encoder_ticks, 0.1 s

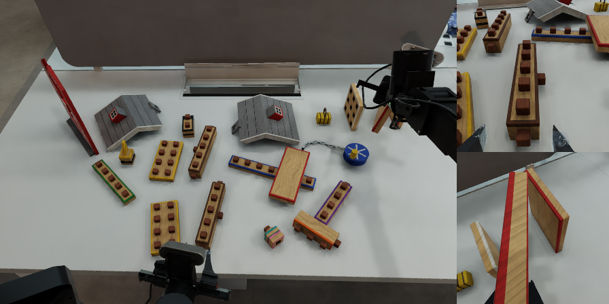R joints 1 118 102 -18 19 20, 592 -349 195, 79 -30 -54, -43 -90 -11, 16. L joints -58 103 15 68 -45 -13, 276 92 56, 95 -19 -26, -20 -98 -2, 47. Camera -1 -1 701, 64 4 -77, 2 -100 -3
2054,3389,3212,1841,2260,2274,16,1387,3221,2214,2817,1537,1897,47

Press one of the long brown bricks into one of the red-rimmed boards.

2054,3389,3212,1841,2260,2274,0,1390,3260,2212,2862,1537,1888,47
